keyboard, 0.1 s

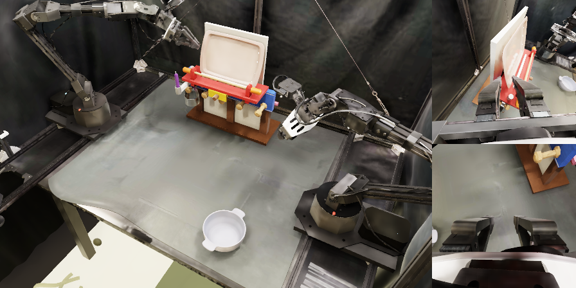R 197 641 746, -39 82 42, 71 -2 70, 29. L -65 537 1085, 88 46 -14, -5 -20 -98, 21. Camera 855, 0 68 74, 100 0 0

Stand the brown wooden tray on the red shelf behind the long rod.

L> a6 r4 w1
